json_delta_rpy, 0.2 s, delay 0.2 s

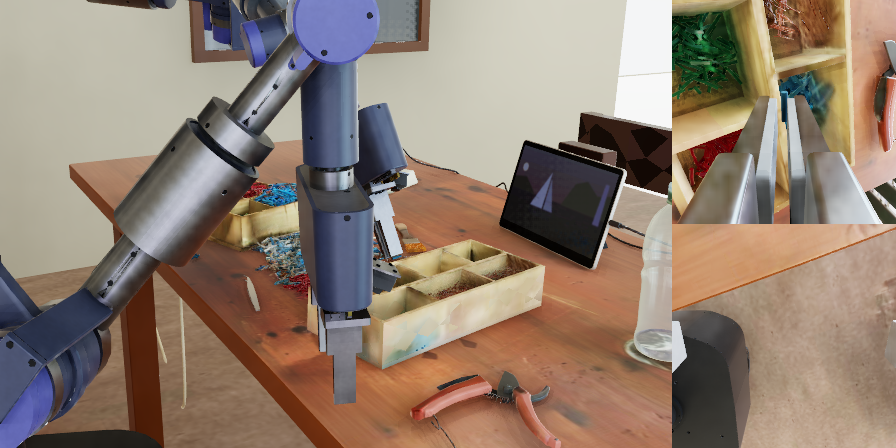R 425 -480 111, 3 1 -100, -2 -100 -1, 90. L 548 -175 109, 26 -43 -87, 30 -82 49, 4. Camera 312 -1129 452, 16 94 -30, 99 -17 1

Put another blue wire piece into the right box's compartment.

{"left": {"position": {"x": -7.4, "y": -16.0, "z": 2.4}, "rotation": {"roll": -1.8, "pitch": 1.1, "yaw": 1.8}, "grip": 0.00}}
